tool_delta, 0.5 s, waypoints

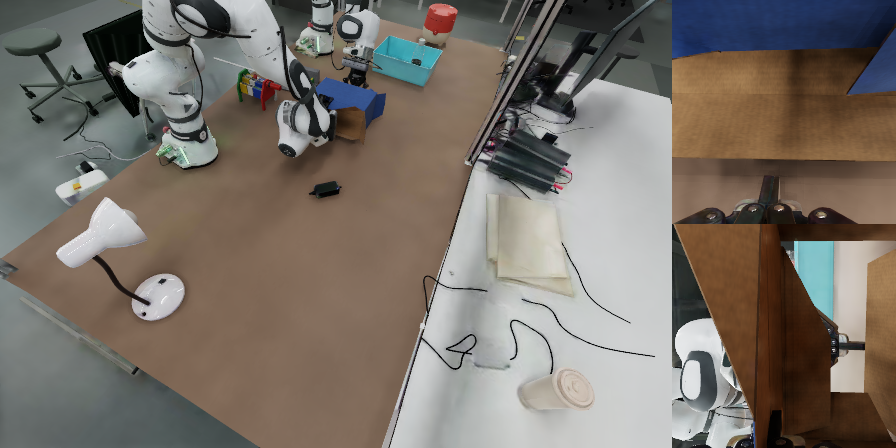R 20 709 1132, 43 0 90, 0 100 0, 4. L 128 827 1338, -18 90 -41, -92 0 40, 0. Camera 858, 5 81 58, 100 -6 0

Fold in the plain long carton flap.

R500500500500500500496 L555499504500500500500
